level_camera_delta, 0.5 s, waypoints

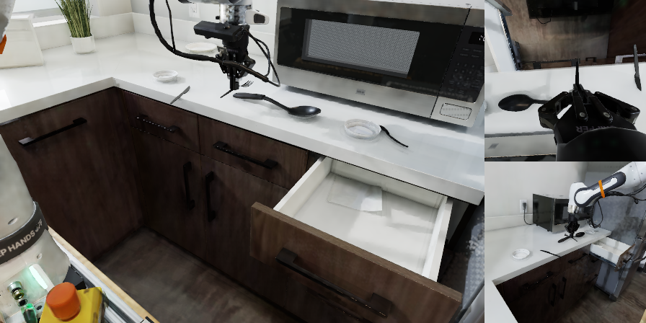R -18 327 916, -2 100 -3, -78 1 63, 9. Camera 398, 1 55 84, 100 -1 0

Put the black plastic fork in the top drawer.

R684521326501598499492
